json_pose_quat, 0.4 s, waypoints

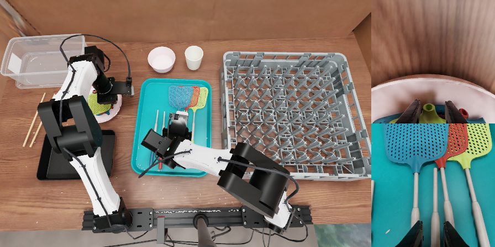R 324 53 43, 72 -15 -68, -20 -98 1, 16. L 452 325 32, 1 0 -100, -99 -13 -1, 23. Camera 70 35 793, 33 0 -94, -2 -100 -1
{"right": {"position": [0.324, 0.053, 0.043], "rotation": [0.045, 0.912, -0.088, 0.399], "gripper": 0.016}, "left": {"position": [0.452, 0.325, 0.032], "rotation": [0.003, -0.750, 0.661, -0.004], "gripper": 0.023}}

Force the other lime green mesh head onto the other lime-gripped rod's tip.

{"right": {"position": [0.321, 0.050, 0.029], "rotation": [0.046, 0.913, -0.087, 0.396], "gripper": 0.015}, "left": {"position": [0.454, 0.325, 0.035], "rotation": [0.008, -0.754, 0.657, -0.004], "gripper": 0.022}}
